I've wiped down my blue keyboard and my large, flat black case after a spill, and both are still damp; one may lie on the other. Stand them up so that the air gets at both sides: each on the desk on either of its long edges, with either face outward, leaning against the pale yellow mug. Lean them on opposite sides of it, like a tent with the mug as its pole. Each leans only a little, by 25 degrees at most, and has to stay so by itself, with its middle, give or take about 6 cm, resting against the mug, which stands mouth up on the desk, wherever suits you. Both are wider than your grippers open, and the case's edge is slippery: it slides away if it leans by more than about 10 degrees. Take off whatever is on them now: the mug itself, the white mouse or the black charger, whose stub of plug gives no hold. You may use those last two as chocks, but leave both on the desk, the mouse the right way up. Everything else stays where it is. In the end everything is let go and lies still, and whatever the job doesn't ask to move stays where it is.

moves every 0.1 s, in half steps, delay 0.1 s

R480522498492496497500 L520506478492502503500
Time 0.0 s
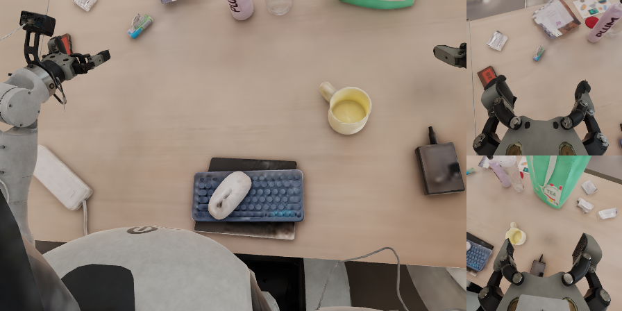C571 R561639332472560575593498537121e566638218 L367664365524557579596500471120e344645238

R461546493483492491500 L539514457486506507500
R451556492481490489500e525464490 L554516446483510509500
R470534496489494493500e527462488 L533510465488506505500
R469540492485494493500 L533508465490506505500
R459550491481492491500 L541514453486506507500
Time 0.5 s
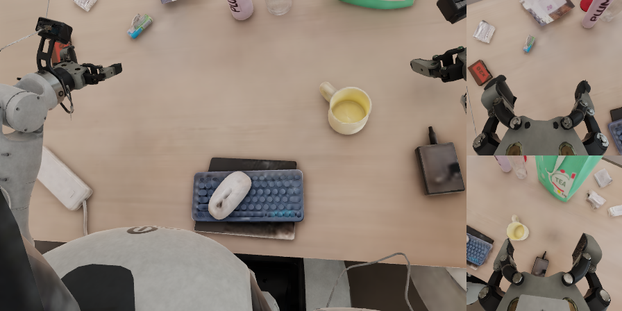C571 R554648331472569566591497542121e569633217 L375667356524566571594502467120e344645236

R449556490481490489500 L552516446483508509500
R469532494489494493500e521464506 L532510468490504507500
R467534494487494493500e523458510 L534508467490506505500
R463548493481492489500 L541512455485506507500
R451558490479490492500 L552514446483508507500
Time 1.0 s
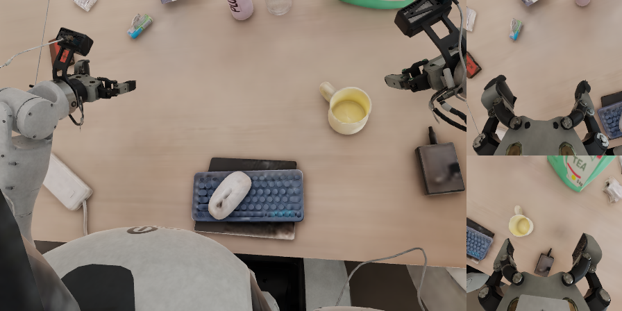C571 R544659330474580554588497547121e573626220 L384671345522576561593503462120e343645236

R472530496490494495500 L534504469492506505500e483484507
R470532498490494495500e502490526 L534506469490506505500e479478512
R462544497485492491500e497498538 L539512455485506509500
R453554492481490489500 L554514446483508509500
R470530496490494495500 L536506469492506505500e485480517
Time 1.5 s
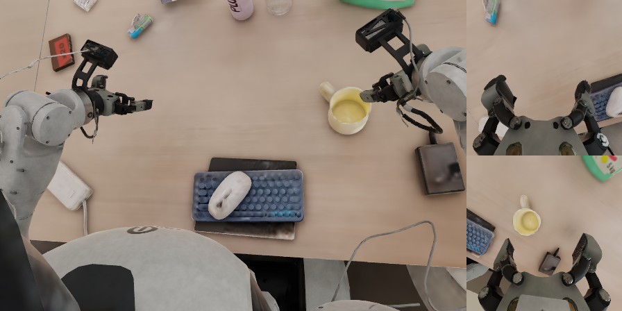C571 R535669328476587542585498553121e573625227 L393674335520584550591503458120e341643238

R468530498490496495500 L536506469492506505500e480472524
R466540497487496493500e489504537 L535510457487508509500
R449550494486492495500e487504543 L552514446483510509500
R474528498492494495500 L534506469490506505500e494482529
R474524498 L536506469490506505495e490474533
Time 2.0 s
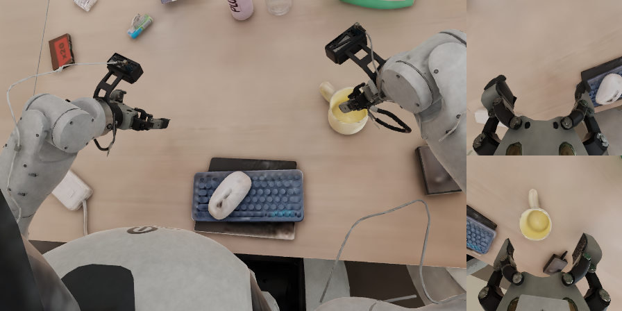C571 R525680326479593530581500558121e569629236 L404677322518591538588503452120e341639244

R470528498498500498500 L535510459487506509495
R457538493e493500517 L552514446485510509500
R471524494e503488514 L534506467490506505500e489458545
R494508496 L528506470490506507500e494458549
L537510461487506509500
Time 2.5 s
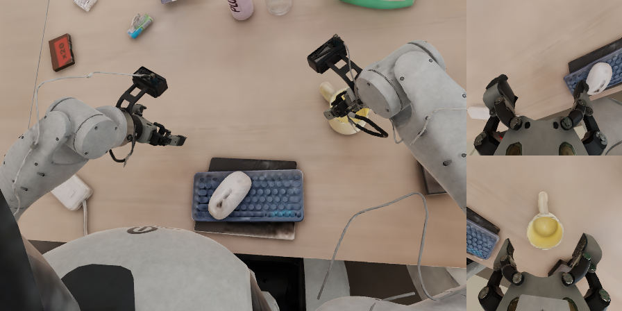C571 R518687325480594528581500559121e568630239 L413680312515595526586501448116e339632254

L548514448483510509500
Re508482505 L530508470490506507500
Re511478507 L528508472492506507500
R504498500 L539512457486506507500e528464556
L548514448483508509500e541462563
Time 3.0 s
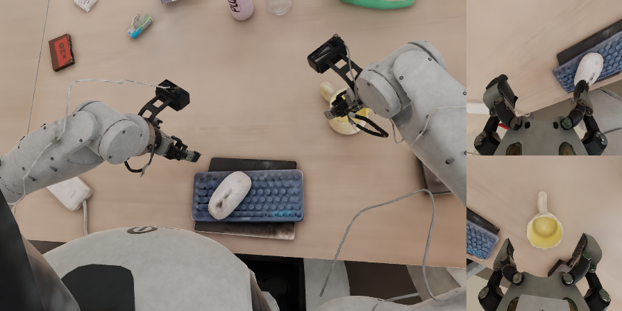C571 R519687326480594528581500559121e569628239 L423683302510599514583500444116e343625266

L528506476492506507500
L530508472490506507500
L539512457485506509500e545482543
Re507482508 L548514448483510509500
Re509480507 L528508474492506505500
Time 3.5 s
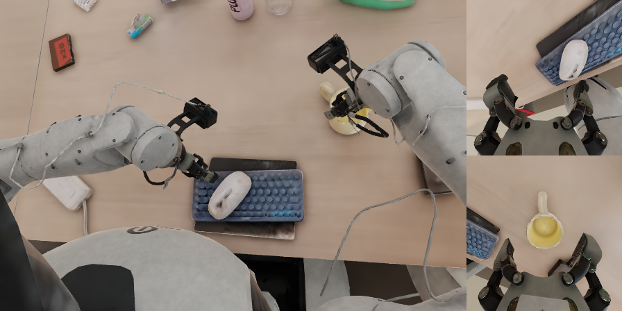C571 R518687325480594528581500559121e569627239 L433685290504600500580497440116e352619277

L526512472494502504500
L531516466494502504500e538486525
L533516463492504503500e540482527
L521512482496504502500
L517512487
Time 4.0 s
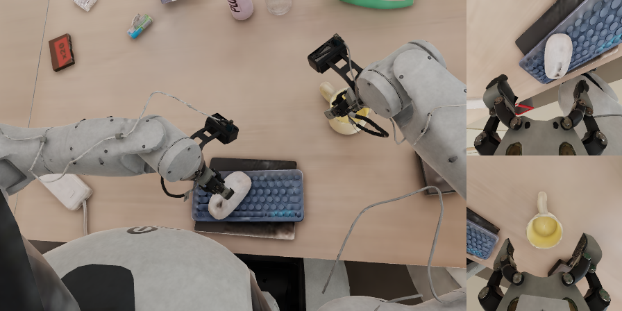C571 R519686325480594528581500559121e570625240 L440689282501600494578495438116e362617283

L517512485
Re504486506 L513512485e519484515
Re505484508 L511510487e517476517
L506508498
L508508495
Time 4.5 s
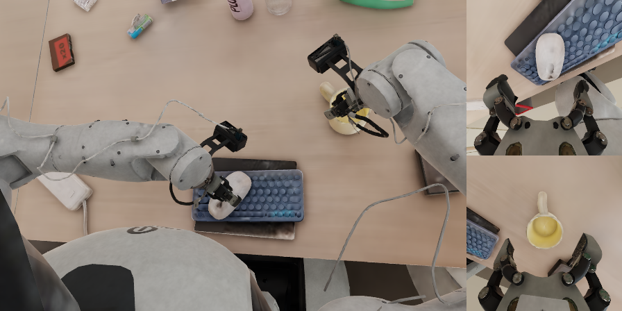C571 R519686325480594528581500559121e571623240 L444691278500600493578495437116e366615286

L509508491
L509508489e517486511
L506506494e515480513
L500502504
hold
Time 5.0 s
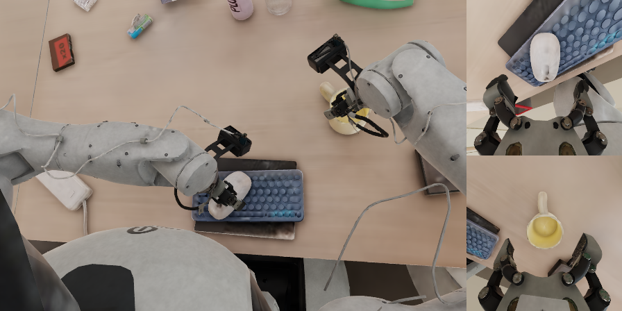C571 R518686325480594528581500559121e571623240 L445693276500600493578495437116e368614287

hold
hold
R502524498498498500500 L502522498
R502544494498496500500 L504540496
R503544492 L502538494
R501536492500498500500 L502530496500502502494
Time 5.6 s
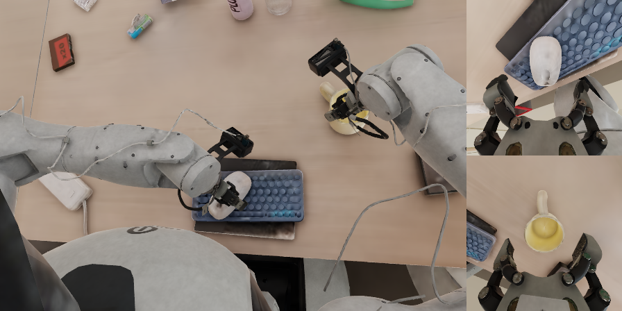C571 R519691325479594528580500560121e571624240 L446697276500600493578496437116e369615287

R502532494500496500500 L502528498500502500494
R503532492 L502526496
R502526496 L500520496
R500522496 L502516498
R500518496500498500494 L502514498
